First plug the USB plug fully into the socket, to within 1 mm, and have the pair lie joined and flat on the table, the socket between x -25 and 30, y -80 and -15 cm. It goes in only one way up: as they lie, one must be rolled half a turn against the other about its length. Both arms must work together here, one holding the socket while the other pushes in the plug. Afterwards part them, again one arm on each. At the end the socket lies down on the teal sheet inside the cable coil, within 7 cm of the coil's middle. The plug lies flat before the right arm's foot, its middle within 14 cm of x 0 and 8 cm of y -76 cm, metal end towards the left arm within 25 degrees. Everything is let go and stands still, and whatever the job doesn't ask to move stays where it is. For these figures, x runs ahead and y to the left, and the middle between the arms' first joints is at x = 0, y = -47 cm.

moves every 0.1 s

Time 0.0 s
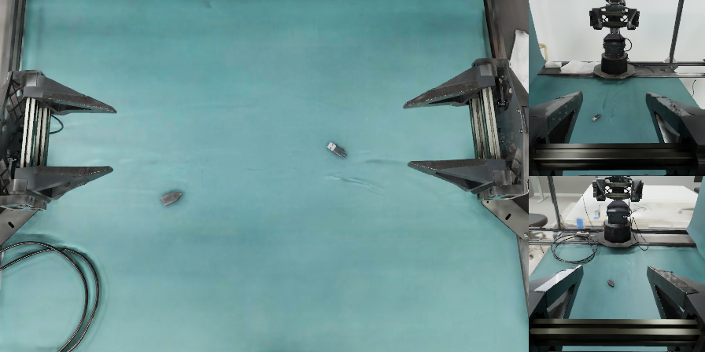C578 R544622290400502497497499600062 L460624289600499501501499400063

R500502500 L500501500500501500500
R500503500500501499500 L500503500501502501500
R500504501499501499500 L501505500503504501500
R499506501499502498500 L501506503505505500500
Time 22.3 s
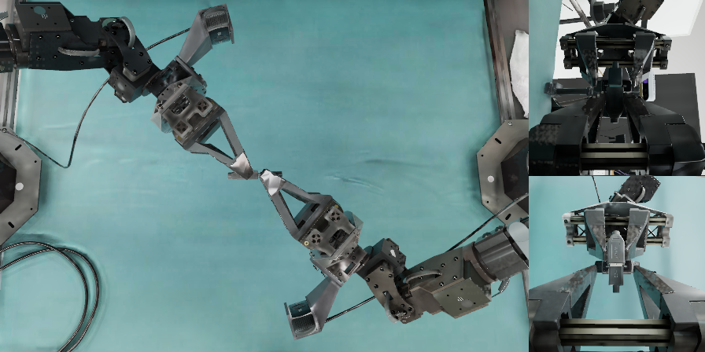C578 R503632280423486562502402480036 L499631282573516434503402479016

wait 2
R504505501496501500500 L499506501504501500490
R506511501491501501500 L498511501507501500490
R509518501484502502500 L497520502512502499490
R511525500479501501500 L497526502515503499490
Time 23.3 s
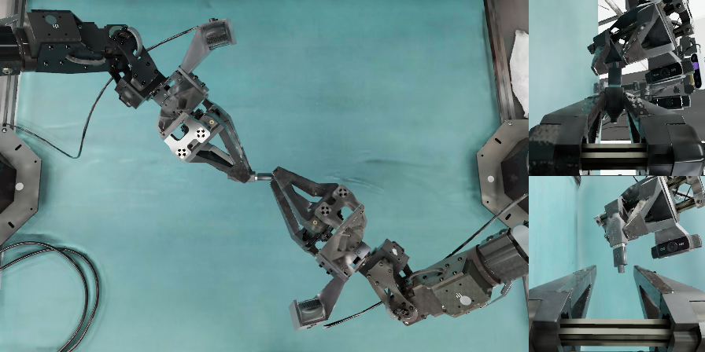C578 R507646282427510568506402520036 L498644284571534438497414450016

R508527501477501501500 L493536500517503500490
R506527501477501501500 L493536500517503500490
R504527503477502501500 L493536500517503501490
R503526505476503501500 L493536500517503501490
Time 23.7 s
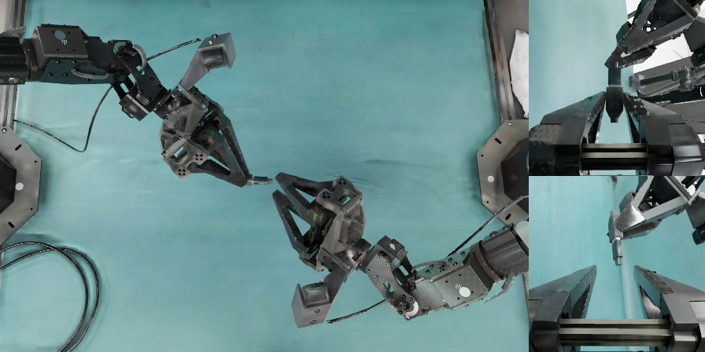C578 R508655282428527563508412547036 L497655285570545444493427432016

R502526507476503501500 L493535500517503500490
R501526507477503501500 L492535500517503501490
R500526505477503501500 L492535500517503501490
R499526505477503501500 L492535500517503501490
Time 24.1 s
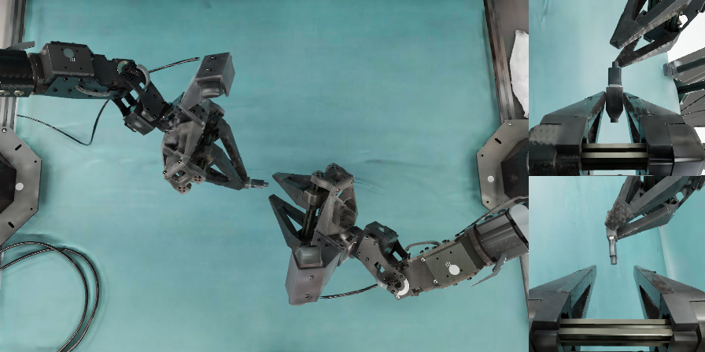C578 R507664283429543556512429569036 L496665286569555453489443418016

R499526504476503501500 L492534501517503500490
R498525505476503501500 L492534501517503501490
R497524504477503501500 L492533501517502501490
R497523503477503501500 L492533500517502501490
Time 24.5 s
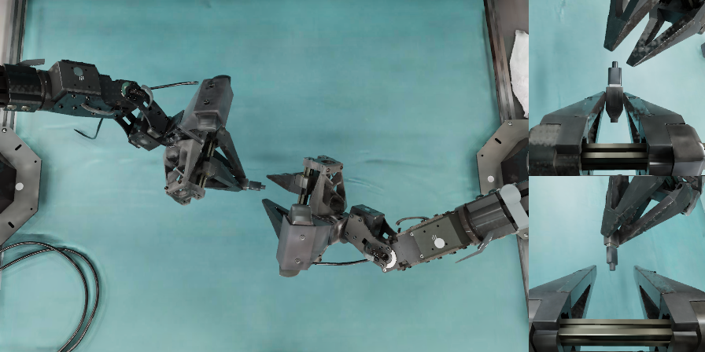C578 R504672284429555544517452586036 L495675287569563463485463408016

R497524502477502500500 L492532499516502501490
R496525503477502500500 L492532500516502501490
R496526503477502500500 L493530500516502501490
R497527503479501499500 L492528500514502501490
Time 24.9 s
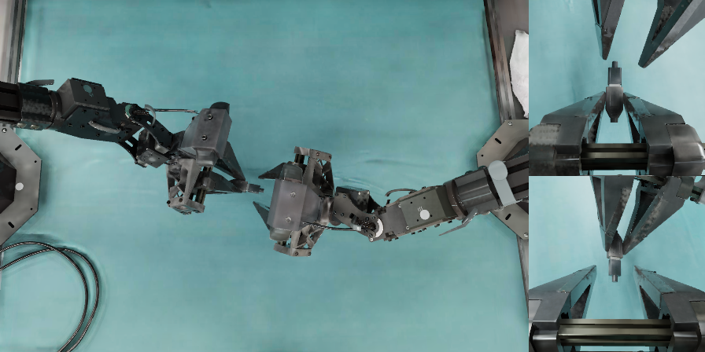C578 R501679285429564529521480596036 L495684288569568475480484403016

R500522502486500499500 L492521498509501502490
R501519501489500498500 L492519499508500502490
R502518500489500498500 L493517499508500502490
R502517500490500498500 L493517498507500502490
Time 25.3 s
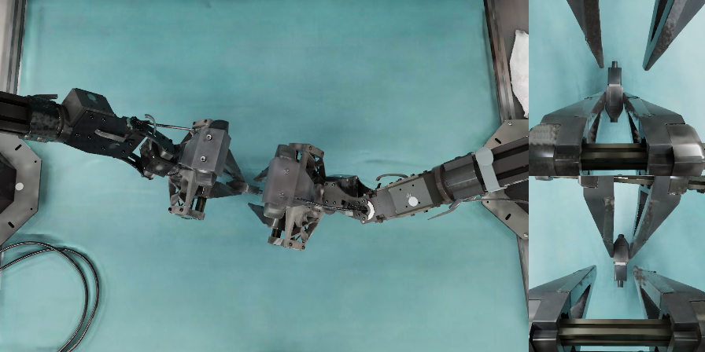C578 R499683285428567519522495598036 L495689288569570482478497402016

R503515502493500498500 L492515498504500502490
R503516501497500498500 L493513498
R503516501498500498500 L493513498
R502515501 L493513498500500502490
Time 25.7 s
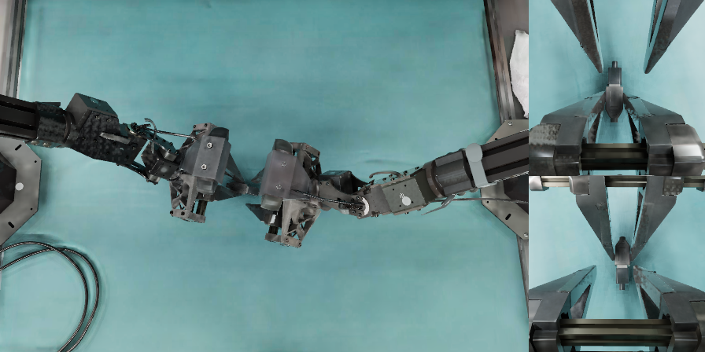C578 R499686285428568516522500598036 L494692288569570485479500402016

R503512502498500498500 L493510498
R503508502 L493508497
R503506501 L493506496
R504506501 L493505496
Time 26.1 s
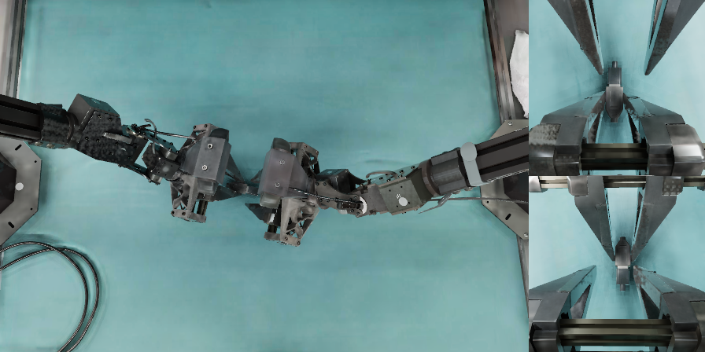C578 R498688286428568515522501598036 L494693288569571485479500402016

R504505501 L493505496
R504505501 L493504497
R504504501 L495503497
R504504500 L497502498
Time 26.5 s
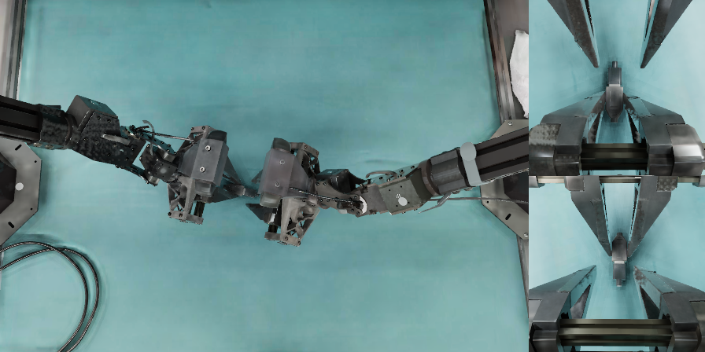C578 R499688286429568515522501598036 L493694288568571484478499402016

R503503499
R502502500
hold
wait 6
R498504501 L500500500500500499518
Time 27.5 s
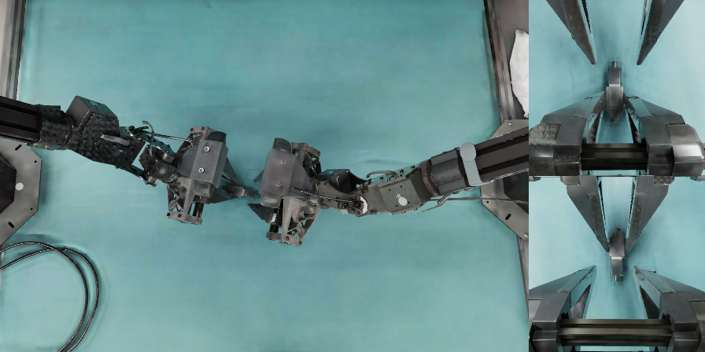C578 R499689286429569515522501598036 L493695288568571484478499402018

R496508502 L500500500500500498518
R496508502 L501499500500500498515
R495506503
R494505502 L500500501500500499500
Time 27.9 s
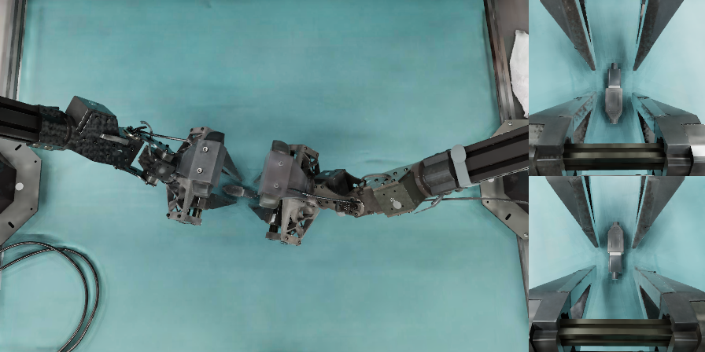C578 R500693286430570515522501598036 L493694287569570484478499402034

R493504502 L499500500500500498500
R492502502
R492500502 L500500500499500498500
R492501502 L501500500500500498500
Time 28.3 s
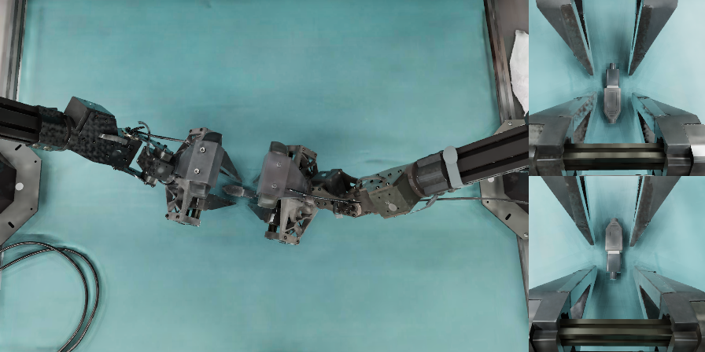C578 R499696287430570515522501598036 L493694287571569483478499403034

R492499501
R494498501
R495498501
R495498501
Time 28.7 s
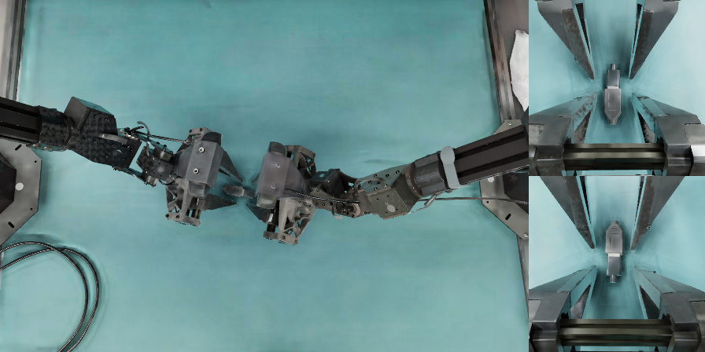C578 R498696287430570515521500598036 L493694287571568484478500402034

R496498501
R496497501
R496498501
R497498500
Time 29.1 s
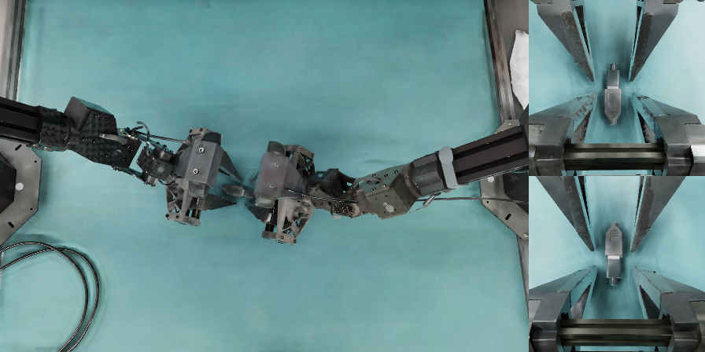C578 R498696287430569515522501598036 L493694287571568484478500402034

R498498500
R499498500
hold
R499499500501500500465 L500500500500500499466
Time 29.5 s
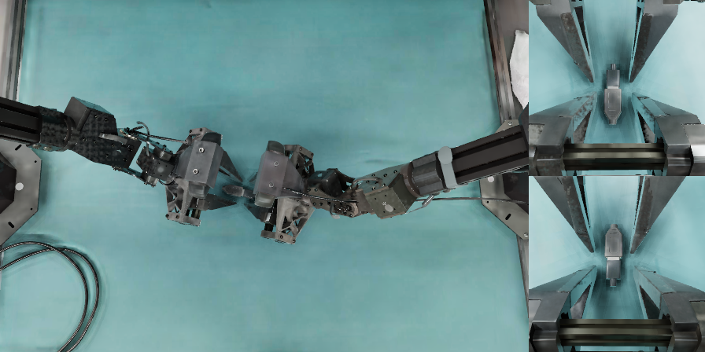C578 R498696287430569515522501597029 L493694287571568484478500403027

R499499500501500500465 L500499501499500499466
R500499499500499500479 L499500500499500500480
R500499500500499500488 L499501499500500500484
R500499499500499500488 L499501500500500500484
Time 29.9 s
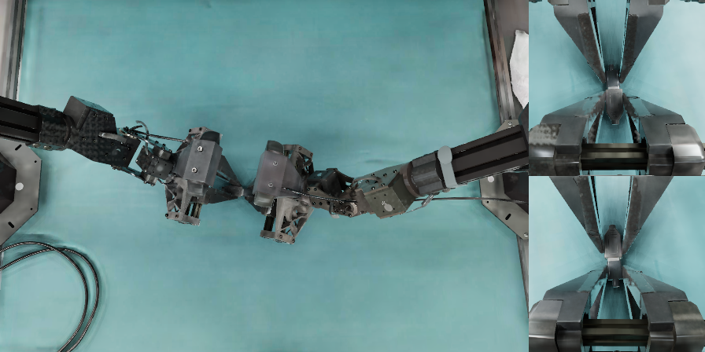C578 R497695287430569515522501598013 L493694287572568484478500402016

R500499500500500500488 L500500499500500500484
R502499499 L499500499
R503498499 L497499500
R507497498 L494498501
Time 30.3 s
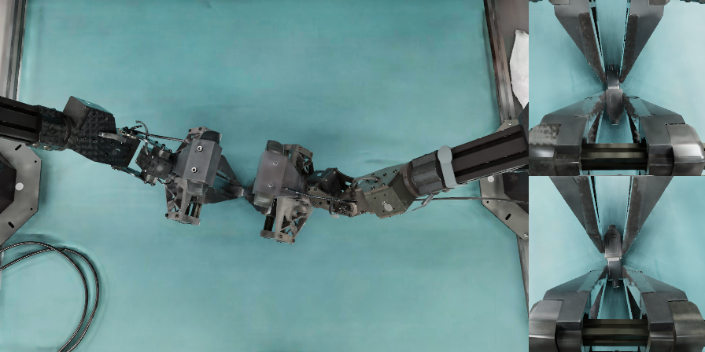C578 R497695287429569515522501598013 L493694287572567484478499402016

R510496497 L491496501
R516493497 L488491501501503497490
R522493497500498499490 L484489501502506495490
R528491499500497499490 L480479497503509490490
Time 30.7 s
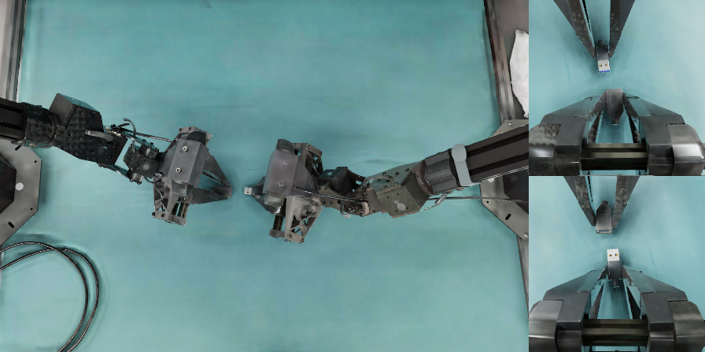C578 R502693287429569515521500598013 L488692287573565480473501404016

R534491498500496499490 L475472495504511486490
R528494497500497499490 L480478496503508488490
R526496499499497499490 L479481492503508490490
R527497500499497499490 L474483487504508491490
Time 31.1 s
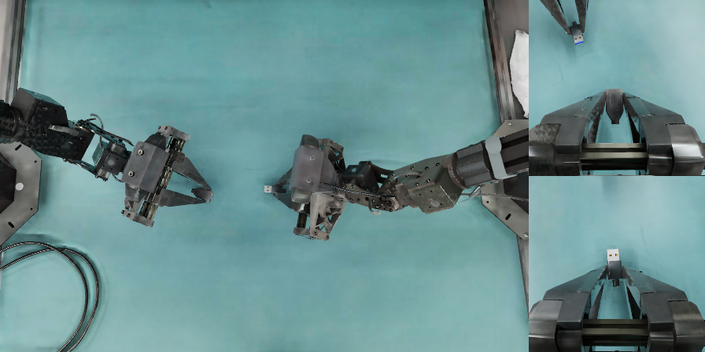C578 R510690287429569513518501598013 L479685283578557474462509408016

R529497501500497499490 L470482484505509490490
R529498503 L469484482503509491490
R529498504500498499490 L468486479502509493490
R529499505 L466488477502509493490
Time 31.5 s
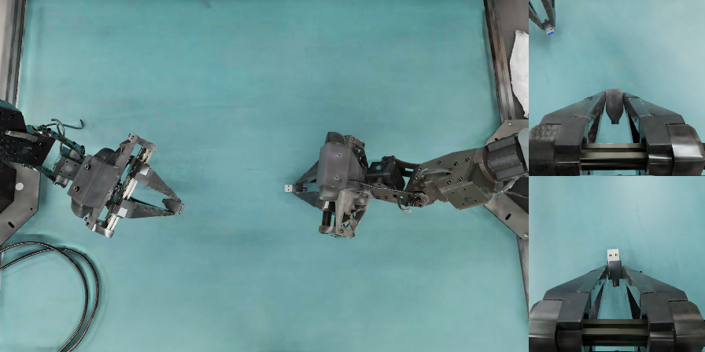C578 R519689288428569510515501599013 L468680277580550467454517413016

R521501504 L478493484502506496490
R521502505500499499490 L478495483501506497490
R524502506 L473495480501507497490
R528501508500498498490 L468495475501508497490
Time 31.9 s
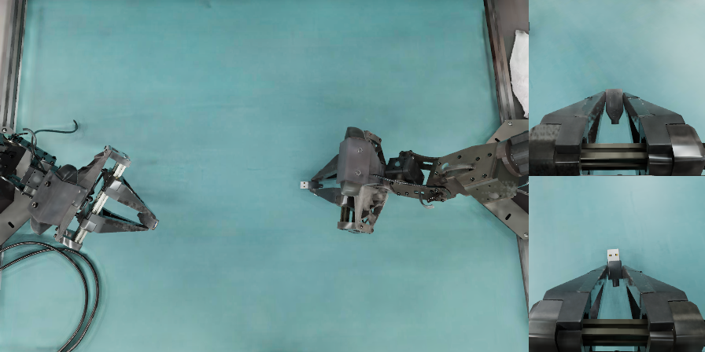C578 R525688289428569509514501599013 L459677271580547461448521417016

R521503506 L478497482500506498490
R522504506 L478499482499506500490
R526505506 L474500481499506501490
R529504507500499498490 L467499474498508501490
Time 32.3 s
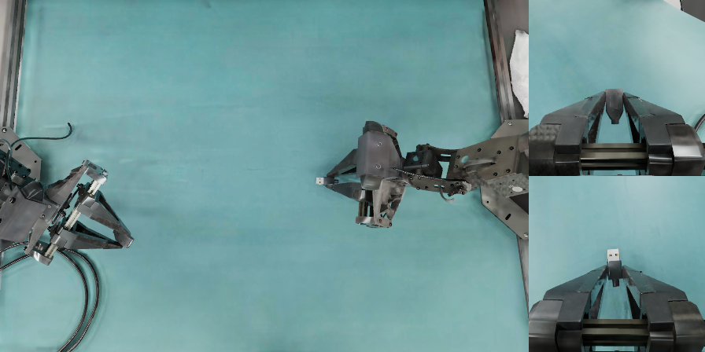C578 R532687291428569508512501599013 L450676264577545455442521422016

R522505506 L477501482498506501490
R522505505 L478503483497506502490
R526505507500499498490 L474503481496506504490
R529506508 L467504474496509505490
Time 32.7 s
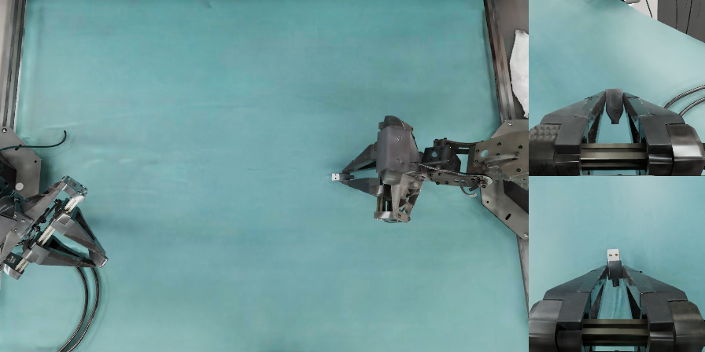C578 R538687293428569507510501599013 L441675257572544447435518426016

R522506506 L477504482497506504490
R523507505500499498490 L478506483497506506490
R527508506500498498490 L475508481497507508490
R530509509500498497490 L468509475496510510490
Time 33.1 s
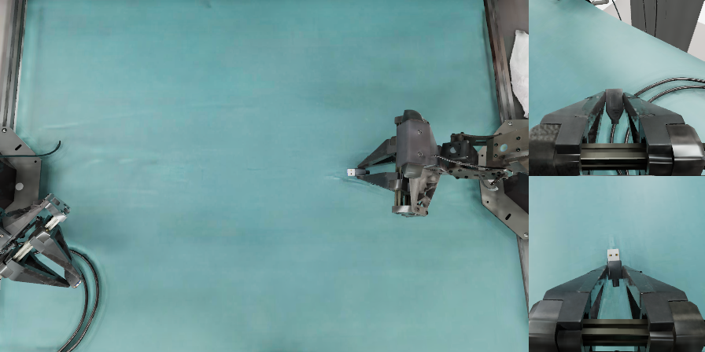C578 R545687295427569506509501600013 L432676249564545438427511432016

R530508508500498497490 L467511474498511512490
R532510508500498497490 L468514475501511512490
R529510506500498497490 L472515479503509511490
R528511506500498497490 L476517479506509511490
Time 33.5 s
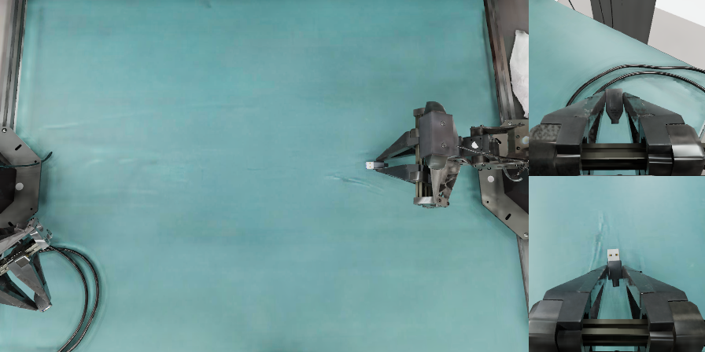C578 R553688298427569504506500600013 L420681241549553431418502443016

R527512504500498497490 L480518481508508510490
R524512504500498497490 L484516482508508508490
R517510501500499497490 L490510488505505504490
R517512501499499496490 L494510490505505503490
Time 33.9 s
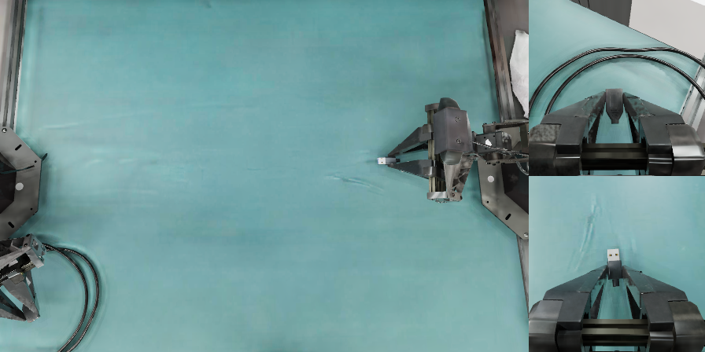C578 R557689300427568504504499600013 L414686237539562432414499450016

R517513500499498496490 L496511491506505502490
R518514502499499496490 L496511491506505502490
R517513500498499496490 L496510492505505502490
R514511498498500497490 L498506492503504502490
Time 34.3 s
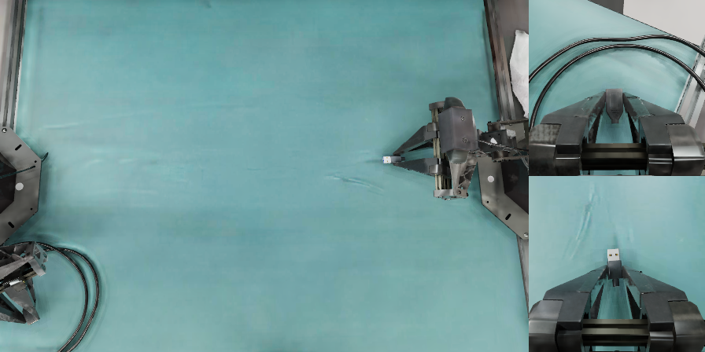C578 R560691301427568503502498600013 L412690236533568434411500455016

R513512498498500496490 L500505494
R512513497498500496490 L501506495
R511513498498500496490 L502507496
R511513497498500496490 L501508496501500500490
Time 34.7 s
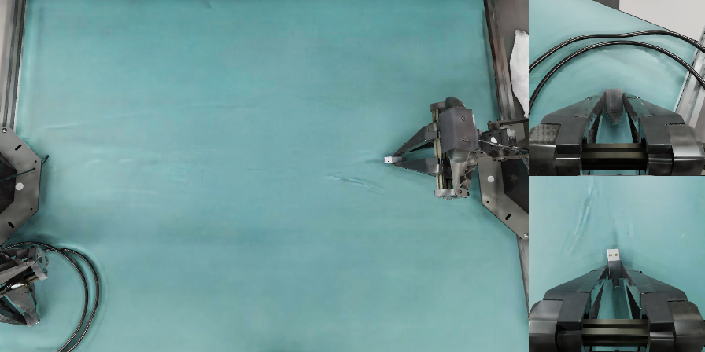C578 R561693301427569502501499600013 L412693235532569435410499456016

R511511498499500496490 L501507497
R510509497499500497490 L501503496
R510508497498500497490 L501501496
R510508497498501496490 L501500496
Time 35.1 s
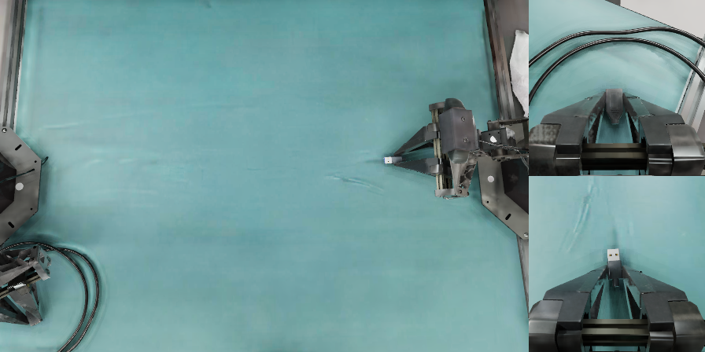C578 R561693301427568502500498600013 L412694235532569435410499455016

R510508497498501496490 L501500496
R510508496498501496490 L500500497
R507506496499500497490 L500500498
R505504497 L500499498
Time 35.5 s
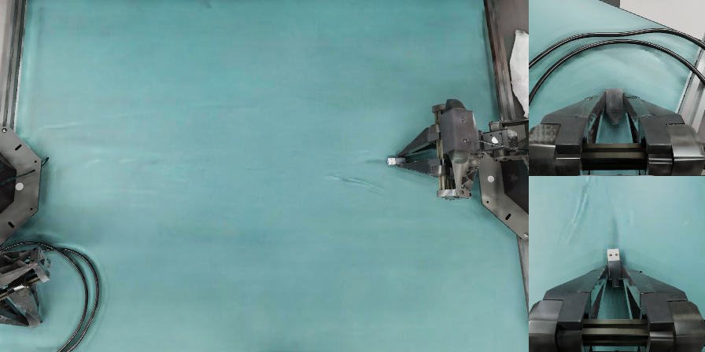C578 R563695301429570502502500600013 L412694234532569435410500456016

R502502498
hold
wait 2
R500500499500500500524 L500501501501500501523
R500500499500500500524 L500501501500500501523
